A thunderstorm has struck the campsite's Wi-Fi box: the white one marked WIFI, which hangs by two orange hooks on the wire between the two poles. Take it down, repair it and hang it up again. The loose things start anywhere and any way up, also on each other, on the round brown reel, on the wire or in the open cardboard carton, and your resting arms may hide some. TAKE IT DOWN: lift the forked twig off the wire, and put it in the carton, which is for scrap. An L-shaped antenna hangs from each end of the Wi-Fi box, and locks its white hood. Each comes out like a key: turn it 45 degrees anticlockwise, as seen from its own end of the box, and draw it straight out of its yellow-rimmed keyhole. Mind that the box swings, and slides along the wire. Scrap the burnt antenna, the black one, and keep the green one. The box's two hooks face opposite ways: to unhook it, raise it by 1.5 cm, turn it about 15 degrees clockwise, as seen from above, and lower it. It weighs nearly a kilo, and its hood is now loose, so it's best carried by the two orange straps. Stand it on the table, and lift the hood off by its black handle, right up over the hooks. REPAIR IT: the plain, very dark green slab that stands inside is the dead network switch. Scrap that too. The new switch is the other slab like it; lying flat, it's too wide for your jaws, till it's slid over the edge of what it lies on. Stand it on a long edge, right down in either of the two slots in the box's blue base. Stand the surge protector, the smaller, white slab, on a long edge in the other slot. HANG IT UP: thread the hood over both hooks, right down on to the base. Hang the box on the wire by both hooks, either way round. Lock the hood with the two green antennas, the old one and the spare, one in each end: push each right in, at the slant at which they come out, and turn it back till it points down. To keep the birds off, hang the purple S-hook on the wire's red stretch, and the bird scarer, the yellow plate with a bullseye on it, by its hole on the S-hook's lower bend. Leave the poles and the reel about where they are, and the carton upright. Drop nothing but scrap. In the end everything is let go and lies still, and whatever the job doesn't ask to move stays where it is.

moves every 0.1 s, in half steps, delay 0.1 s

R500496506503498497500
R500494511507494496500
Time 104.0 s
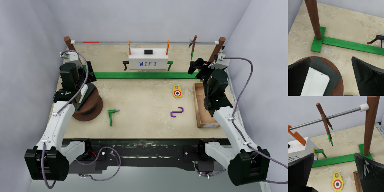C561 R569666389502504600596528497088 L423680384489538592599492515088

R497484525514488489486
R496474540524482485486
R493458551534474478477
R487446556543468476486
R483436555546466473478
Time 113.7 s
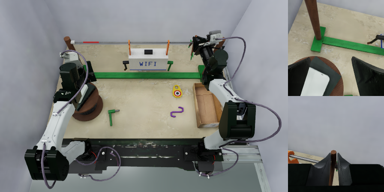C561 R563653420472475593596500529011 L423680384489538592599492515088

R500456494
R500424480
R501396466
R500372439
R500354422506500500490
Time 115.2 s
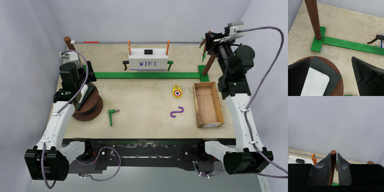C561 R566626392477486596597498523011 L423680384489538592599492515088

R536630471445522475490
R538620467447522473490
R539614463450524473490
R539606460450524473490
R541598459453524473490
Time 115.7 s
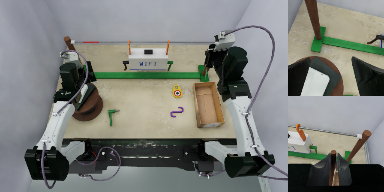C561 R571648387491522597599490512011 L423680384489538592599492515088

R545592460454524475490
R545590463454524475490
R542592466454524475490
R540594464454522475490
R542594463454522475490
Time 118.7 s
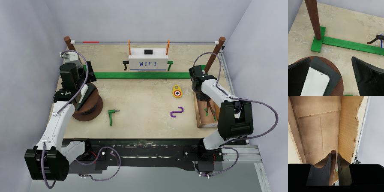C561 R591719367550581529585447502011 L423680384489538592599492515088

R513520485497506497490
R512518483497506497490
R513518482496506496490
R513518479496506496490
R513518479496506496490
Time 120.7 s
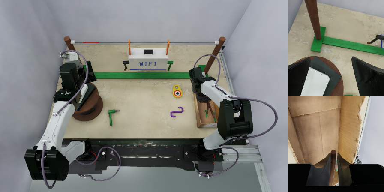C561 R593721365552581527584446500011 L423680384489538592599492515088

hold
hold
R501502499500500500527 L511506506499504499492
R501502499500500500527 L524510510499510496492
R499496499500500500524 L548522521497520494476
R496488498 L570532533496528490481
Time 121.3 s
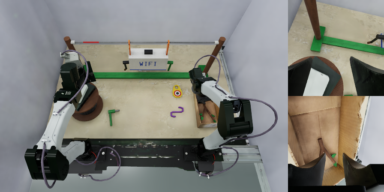C561 R593722364552581526584446500037 L424682384491540591599492513075

R494486497 L571530534496528490487
R492466497 L574532534495532489491
R490448496 L577530534496536487492
R489440497 L570522533499534487494
R491418505506494503500 L577526534496540487500
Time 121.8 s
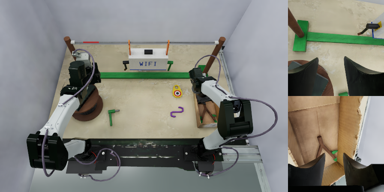C561 R593719363553581524584445500037 L437691389510547588599487496055

R494404506507492504500 L580526534495544486500
R497416506506492506500 L566514528497538489500
R494428508508484512500 L570512530499542487500
R491446505508474517500 L576504530503548486500
R490462504505476517500 L564490530507540487500
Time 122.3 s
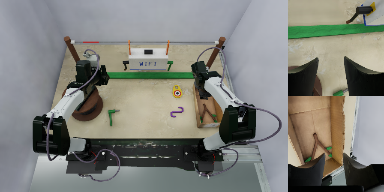C561 R593708365551581530585447500037 L447702392531555578595477478055

R480470511511468526500 L569502526503544486500
R471484516515460530500 L573508522502548484500
R466490522518454536500 L582514522502554479500
R461492523522448537500 L586526518499556476500
R455490531525446540500 L574522526503558475500
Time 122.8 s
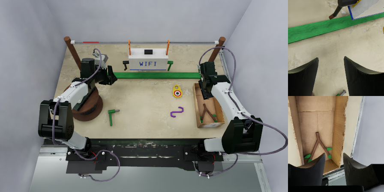C561 R592705365534584541590459510037 L458712394553556563584465460055

R452492534526442539500 L563510540511558471500
R447492540526444539500 L537494567523552472500
R441492545527444537500 L515488582530548471500
R441488545525452532500 L497480578533538477500
R431492558528450532496 L495480576534534478500
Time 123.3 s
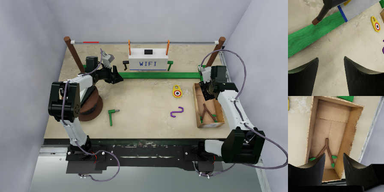C561 R588707368507584553593475527037 L463719405575545548566454440055

R421492567530448535500 L503484569536532480500
R410498580533446538500 L511484558530528482500
R405504585533444540500 L513486543524522488500
R422496569529454530500 L511480523517516492500
R421490570530454532500 L508472514516512493500
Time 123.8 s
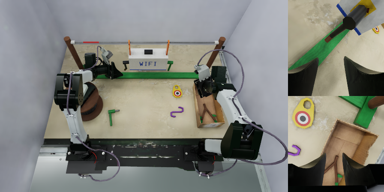C561 R578712377481578560589487545033 L464722413583534543555456429055

R418484573533454532500 L505474511514508495500
R428484563530460529500 L503480509510508496500
R422490563529456530500 L503482506509506497500
R415486564532452533500 L503484506506506497500
R424482556530458529500 L503486506506506497500
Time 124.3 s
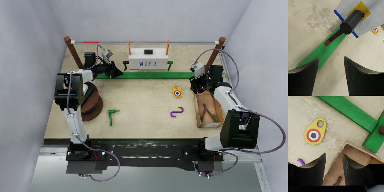C561 R569715387461568562582495557033 L464720414584532543554458427055

R421480562532456530500 L503486506506506497500
R415472567536452532500 L503484506506506497500
R425470558533456529500 L503484506506506497500
R423464567533456529500 L503486506506506497500
R423444582536456529500 L503486506506506497500
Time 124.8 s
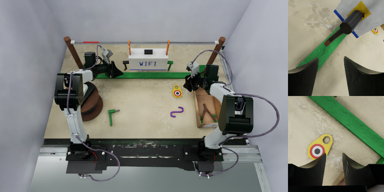C561 R561722395443558558573503568033 L464720414584532543554458427055

R426434590539456529500 L503484506506506497500
R430436583535458528500 L503484506506506497500
R439440564531462523500 L503486506506506497500
R444440554528466520500 L503486506506506497500
R448442544525468518500 L503486506506506497500
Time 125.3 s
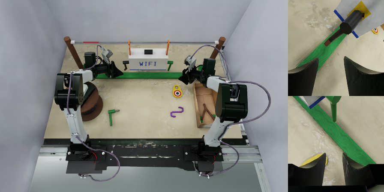C561 R555720409431545556564503577033 L464720414584532543554458427055

R451448536522470518500 L503486506506506497500
R455452529519472515500 L503484506506506497500
R460454519518476513500 L501488504506506497500
R460454516517476512500 L501492501504504499500
R460454516517476512500
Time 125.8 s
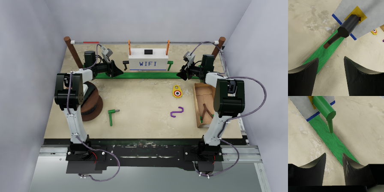C561 R552718414426541554560503580033 L465718415585531542552459425055

R460456522517476512500
R458460520517478512500
R463462513515478510500
R464460506515480510500
R467456506515480510500
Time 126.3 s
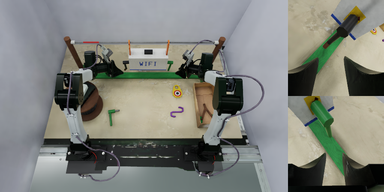C561 R551718417424539552558503582033 L465718415585530542552459425055

R469456505515482510500
R470458504514482509500
R470458504514482509500
R470460504514482509500
R470460504514482509500
R470458504514482509500
R470460504514482509500
R470458504514482509500
R470460504514482509500
R470460504514482509500
R470460504514482509500
R470458504514482509500
R470460504514482509500
R472462502513484507500
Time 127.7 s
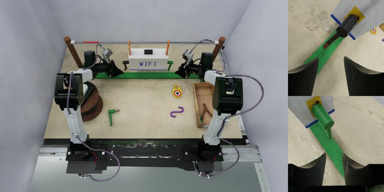C561 R550716417423537552556502583033 L465718415586530542551459424055

R477470499510486507500
R479472498510486507500
R479472498510486507500
R480474500510486507500
R480474500510488507500
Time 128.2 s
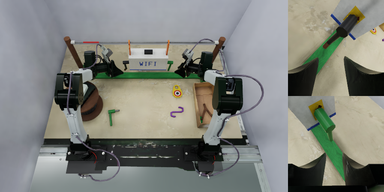C561 R549716417422537551555502583033 L465718415586530542551459424055

R480474500510488507500
R480474500508488506500
R480476497508488506500
R480476497507488507500
R480476497507488507500
R480476497508488506500
R480476497507488507500
R480476497507488507500
R480476497507488507500
R480476497507488507500
R480476497507488507500
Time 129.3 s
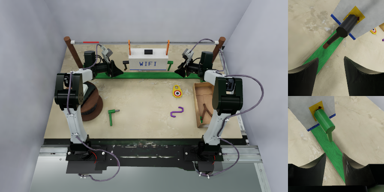C561 R549716417422536551555501584033 L465718415586530542551459424055

R482478498507488504500
R486482500506492503500
R493488501504494502500
R497496500
hold
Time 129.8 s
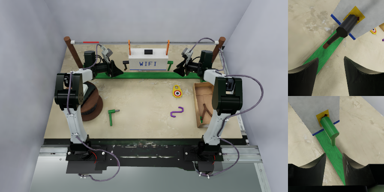C561 R547713417419533548551500586033 L465718415586530542551459424055

hold
hold
hold
hold
hold
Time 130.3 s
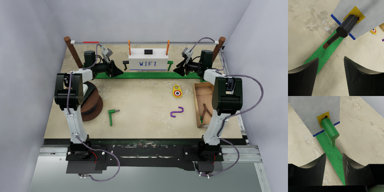C561 R547712417418532548551500586033 L465718415586530542551459424055

R501504499
R501504499
hold
hold
hold
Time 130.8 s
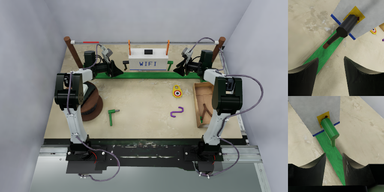C561 R547713417418532548550499586033 L465718415586530542551459424055

hold
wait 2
R499500501 L503502503
R494502503 L506504503
R484504507 L514508509
R476508512 L525510512
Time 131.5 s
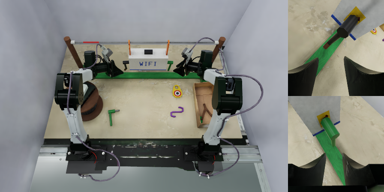C561 R547713417418533547550500586033 L465719415586530542551460424055

R467508518 L534512515
R467506520 L535512516500498500500
R474504522 L535510514
R482500522503508500500 L531510512
R487500524503508500500 L524506513
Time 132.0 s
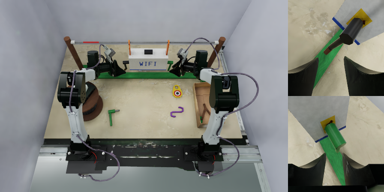C561 R540716418416533544547501588033 L469721418586529541550460423055

R488500522501508499500 L521506513
R488500522501508499500 L522506512501496501500
R490498521501508499500 L522506509
R490498518501508499500 L522506509
R495498518501508499500 L517506506
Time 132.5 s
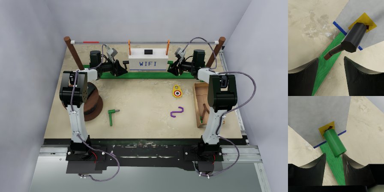C561 R538716420416533544547502588033 L472722419586529542551461423055

R498498516503508497500 L513504505
R500498514504508499500 L508502503
R501498513504506499500 L510502502
R501498513503506500500 L510502502
R501498510501506499500 L510502502
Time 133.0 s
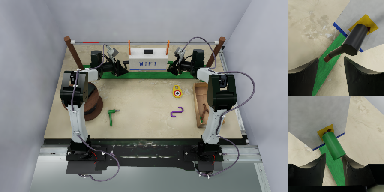C561 R537716421417533545548501588033 L472722420586529542551461423055

R501498510501506499500 L510502502
R501496510501506499500 L510502502
R501496510501506499500 L510502502
R501496510501506499500 L508502500
R501496510501506499500 L504502502
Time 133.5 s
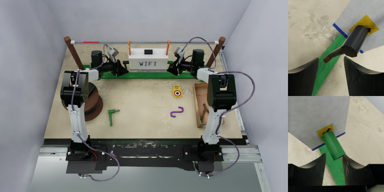C561 R537716421417533545548501588033 L473722420586529543551461424055

R503498509501506499500
R500496508501506499500
R501496507
R500496506
R500496506
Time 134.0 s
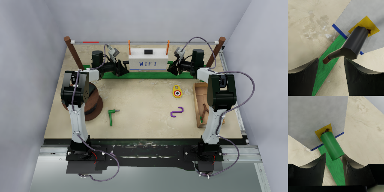C561 R537717421418533546549502587033 L473722420585530543552461424055

R500496506
R500496506
R500496506
R500496506
R500496506
R500496506
R501496504
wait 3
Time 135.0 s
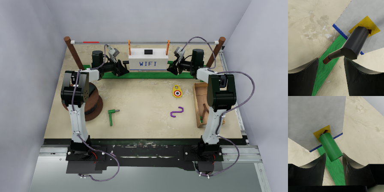C561 R537716422418533547550501587033 L473722420585530543552461424055

hold
R500498500500500500467 L502498496500500500495
R500498500500500500467 L502496493500500500495
R500500500500500500480 L503492486500500500483
R499498499500500500490 L503490480500500500486
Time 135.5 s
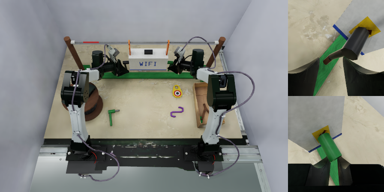C561 R538716422418533547550500586012 L473722420585529543552461424046

R499500499500500500490 L503488477500500500490
R499498499500500500490 L504486472500502500486
L506478469500502500487
L509470469503502500491
L508466473
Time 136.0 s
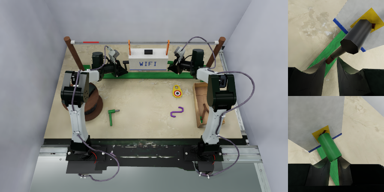C561 R538716422418533547550501586012 L473724418585531543552460425024

L509466475504502499495
L506468478504502499495
L505474476501500499477
L505476479503500500479
L505476482503500500480
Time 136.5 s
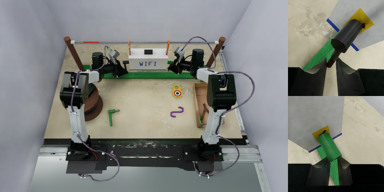C561 R538716422418533547550501586012 L474723417585530543552460425020

L505476485503502500481
L505476485503502500481
L505476485
L505476485
L505476485
L505476485
L503478486
L503478492
L501480499504502499482
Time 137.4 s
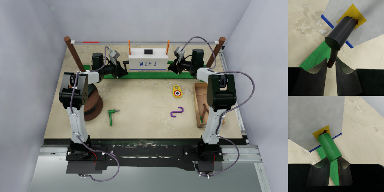C561 R538716423419533548551500586012 L474722414585532542552459426018

R500500494 L501484504507500499483
R499500496 L501484504507500499483
R500500494 L501484504507502499490
R499500496 L503484506507502499490
R499500496 L501484507507500499490
R500500494 L503484506507500499490
R499500496 L501484507507500499490
R499500496 L501484507507502499490
R499500496 L503484506507502499490
R499500496 L501484507507500499490
R499500496 L501484507507500499490
R499500496 L503484506507502499490
R499500496 L501484507507502499490
R499500496 L501484507507500499490
R499500496 L501484507507500499490
R499500496 L501484507507500499490
R499500496 L501484507507500499490
R499500496 L501484507507500499490
R499500496 L501484507507500499490
R499500496 L500484506507500499490
R499500496 L500484506507500499490
R499500496 L501486507507500499490
R499500496 L501488510507500499490
R499500496 L501488513507500499490
R499500496 L498492521507500499514
R499500496 L496496528507500499511
